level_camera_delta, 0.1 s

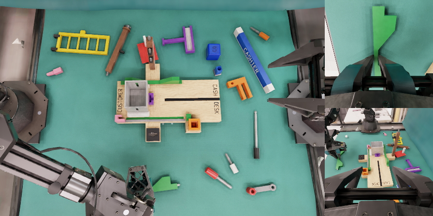R 226 426 147, -93 37 8, 8 -1 100, 62. L -56 660 -99, 0 100 2, -12 -2 99, 8. Camera 673, 0 98 22, 100 0 0

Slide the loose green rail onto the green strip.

R490494497495500496461 L504483498501501497492
